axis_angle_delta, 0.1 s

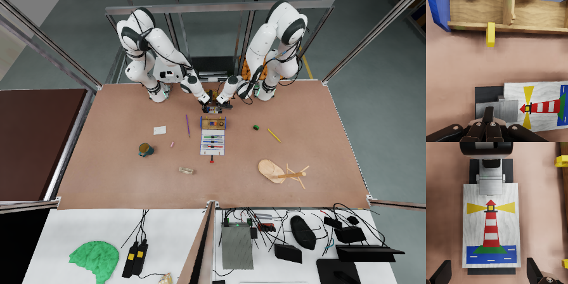R 161 -40 24, 0 25 -97, 100 -3 0, 88. L 169 87 31, -1 -22 -98, -2 -98 22, 0. Camera 859 38 1039, -33 -2 -94, 0 100 -2

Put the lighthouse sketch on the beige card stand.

right position: 0.2 1.4 -1.5; rotation: 0.93 -0.29 -0.21 0.8; gripper: 8.8
left position: -0.1 0.2 -1.0; rotation: 0.67 -0.20 -0.72 0.8
